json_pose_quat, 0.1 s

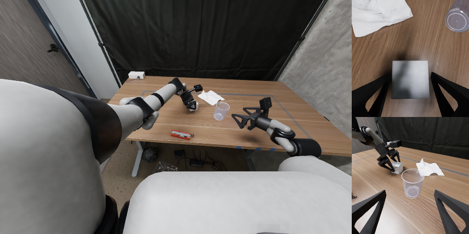R 471 -267 129, 83 52 -21, 53 -85 -1, 89. L 648 -59 34, 13 -55 -82, -97 -23 0, 76. Base. Camera 63 58 513, 70 -1 -72, 0 -100 1
{"right": {"position": [0.471, -0.267, 0.129], "rotation": [0.177, -0.749, -0.211, -0.602], "gripper": 0.089}, "left": {"position": [0.648, -0.059, 0.034], "rotation": [0.184, 0.749, -0.591, 0.235], "gripper": 0.076}, "base": [0.000, 0.000, 0.000]}

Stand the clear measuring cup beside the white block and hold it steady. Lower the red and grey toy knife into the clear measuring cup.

{"right": {"position": [0.471, -0.267, 0.128], "rotation": [0.178, -0.749, -0.212, -0.602]}, "left": {"position": [0.648, -0.060, 0.035], "rotation": [0.184, 0.747, -0.593, 0.237]}, "base": [0.000, 0.000, -0.001]}
